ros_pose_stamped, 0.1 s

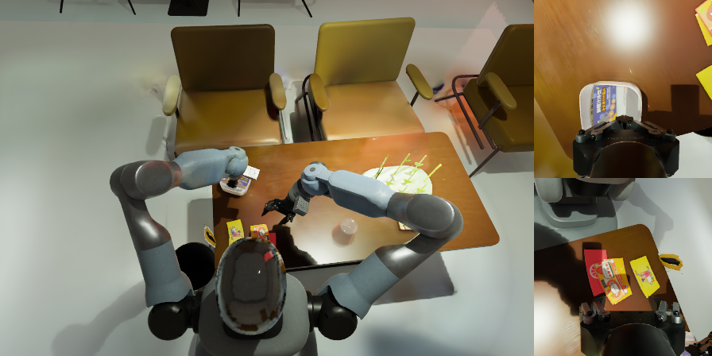R 347 -56 136, -9 46 -88, 28 86 42, 74. L 540 94 76, 26 7 -96, -92 31 -23, 1. Camera -95 -15 1231, 50 -2 -87, -1 -100 2
right_pose: {position: {x: 0.3471, y: -0.0562, z: 0.1361}, orientation: {x: -0.129, y: -0.962, z: -0.227, w: 0.078}}
right_gripper: {position: 0.0735}
left_pose: {position: {x: 0.5402, y: 0.0937, z: 0.0758}, orientation: {x: -0.584, y: 0.800, z: -0.049, w: 0.128}}
left_gripper: {position: 0.0012}

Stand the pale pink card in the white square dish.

right_pose: {position: {x: 0.3472, y: -0.0561, z: 0.1361}, orientation: {x: -0.129, y: -0.962, z: -0.227, w: 0.078}}
right_gripper: {position: 0.0744}
left_pose: {position: {x: 0.5412, y: 0.0942, z: 0.0712}, orientation: {x: -0.583, y: 0.801, z: -0.047, w: 0.130}}
left_gripper: {position: 0.0000}
